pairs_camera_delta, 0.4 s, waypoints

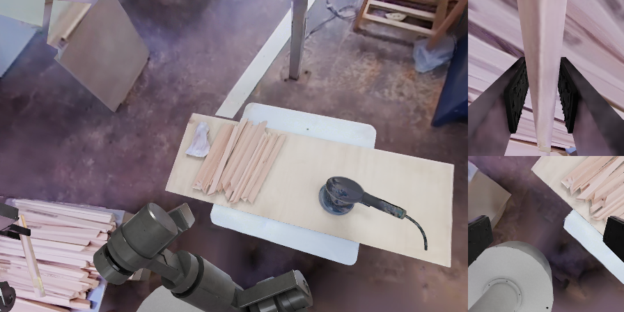R -169 163 697, -1 5 100, 89 -45 3, 94. L -706 261 925, 29 47 83, 88 -48 -4, 22. Camera 984, -14 -34 -93

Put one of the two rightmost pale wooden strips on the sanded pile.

R: position x=+0 y=+0 z=+0 grip=-1 | L: position x=+1 y=+1 z=+4 rotation rx=-0.3 ry=-0.1 rz=-0.3 grip=-22
